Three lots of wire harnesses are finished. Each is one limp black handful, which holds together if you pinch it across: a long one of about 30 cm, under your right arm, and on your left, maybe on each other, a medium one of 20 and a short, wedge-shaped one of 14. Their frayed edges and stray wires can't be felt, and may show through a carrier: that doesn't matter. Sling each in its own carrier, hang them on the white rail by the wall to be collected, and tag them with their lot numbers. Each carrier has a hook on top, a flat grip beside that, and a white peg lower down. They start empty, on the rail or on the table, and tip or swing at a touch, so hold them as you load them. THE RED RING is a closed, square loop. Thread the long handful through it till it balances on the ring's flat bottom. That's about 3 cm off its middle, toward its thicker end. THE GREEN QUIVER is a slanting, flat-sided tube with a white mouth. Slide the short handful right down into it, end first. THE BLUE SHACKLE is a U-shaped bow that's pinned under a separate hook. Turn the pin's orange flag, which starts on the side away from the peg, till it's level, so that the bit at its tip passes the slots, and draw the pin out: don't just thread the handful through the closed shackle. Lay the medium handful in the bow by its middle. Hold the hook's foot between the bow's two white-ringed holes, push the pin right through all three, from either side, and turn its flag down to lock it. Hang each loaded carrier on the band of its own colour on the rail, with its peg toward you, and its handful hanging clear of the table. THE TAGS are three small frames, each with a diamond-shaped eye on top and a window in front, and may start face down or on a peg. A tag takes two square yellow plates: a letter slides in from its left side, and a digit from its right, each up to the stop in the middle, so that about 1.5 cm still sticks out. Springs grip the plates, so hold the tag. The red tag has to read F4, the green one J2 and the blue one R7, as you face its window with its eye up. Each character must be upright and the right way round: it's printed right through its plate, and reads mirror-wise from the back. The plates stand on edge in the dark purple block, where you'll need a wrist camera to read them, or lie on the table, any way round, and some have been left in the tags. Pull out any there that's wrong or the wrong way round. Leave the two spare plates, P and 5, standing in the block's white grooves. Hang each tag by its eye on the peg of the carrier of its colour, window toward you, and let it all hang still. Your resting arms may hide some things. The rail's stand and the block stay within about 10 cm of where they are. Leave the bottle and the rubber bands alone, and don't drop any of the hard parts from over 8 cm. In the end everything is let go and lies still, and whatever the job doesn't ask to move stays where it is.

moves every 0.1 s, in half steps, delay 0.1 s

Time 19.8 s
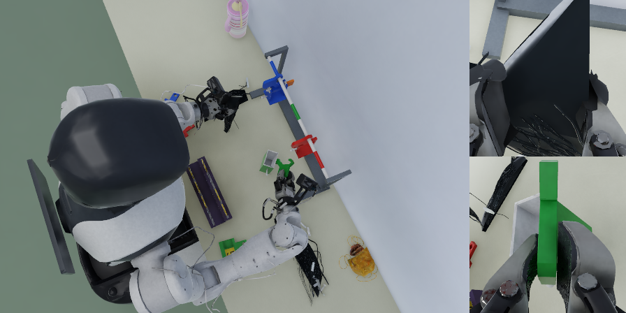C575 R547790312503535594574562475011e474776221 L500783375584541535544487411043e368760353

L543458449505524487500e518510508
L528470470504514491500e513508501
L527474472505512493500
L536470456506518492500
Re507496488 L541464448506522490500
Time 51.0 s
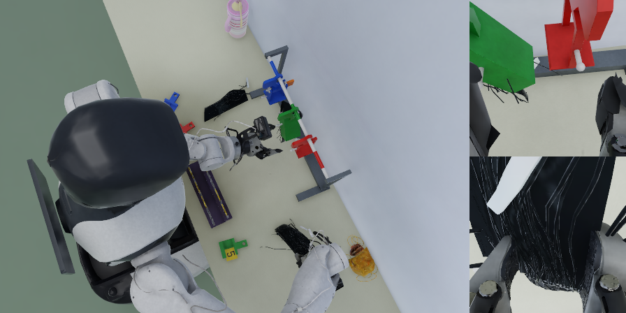C575 R560806235497600497411496454041e518702192 L537766335588537529531500405070e412773344

R512452507e497456503 L535460443496490498500
R514466504 L514486478
R509476504 L501504503
R508480506
R508486506e501482507
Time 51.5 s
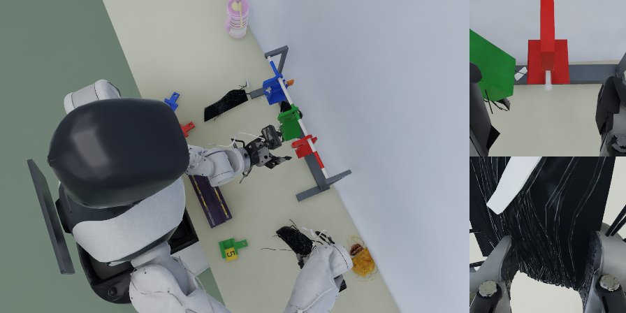C575 R560799235497600497411496454041e517696192 L542760327586537534537499407070e421772334

R508490506e501482509
R509492504
R508492506
R508492506
R508492506
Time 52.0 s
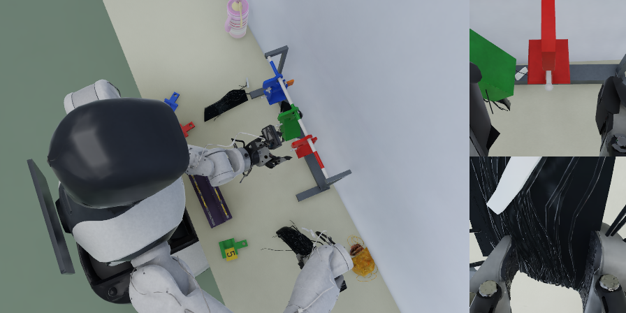C575 R560799235497600497411496454041e517695192 L543760328586537534537499407070e422772334

R507494505
R505496504
R503496503
hold
hold
